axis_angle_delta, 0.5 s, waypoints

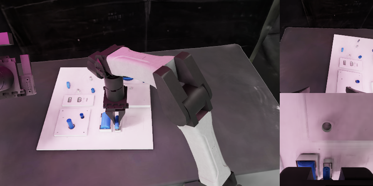R 299 -9 43, -2 1 -100, -19 -98 0, 11. L 336 244 219, 74 0 -67, -1 -100 -1, 74. Camera -124 0 706, 62 -13 -77, -20 -98 1

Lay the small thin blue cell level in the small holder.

right position: -0.1 -0.3 -0.8; rotation: -0.52 0.80 0.29 0.3; gripper: 0.0
left rotation: -0.08 -1.00 0.04 0.1; gripper: 7.4
